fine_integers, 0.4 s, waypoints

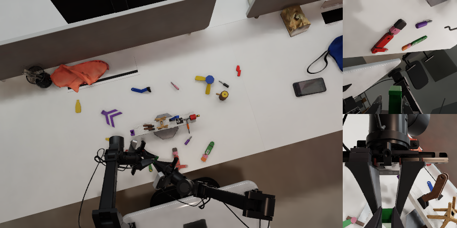R 272 97 149, 73 63 -27, 65 -54 53, 12. L 295 105 124, -22 -81 -54, 67 -53 52, 22. Camera 277 27 1353, 16 -4 -99, -26 -97 0
27164,9680,14938,-19486,-14673,-18556,1182,29495,10485,12367,21038,7003,-6731,2184

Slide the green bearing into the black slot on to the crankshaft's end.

27095,9743,14956,-19351,-14751,-18508,0,30285,13420,14291,21041,6986,-6732,2267
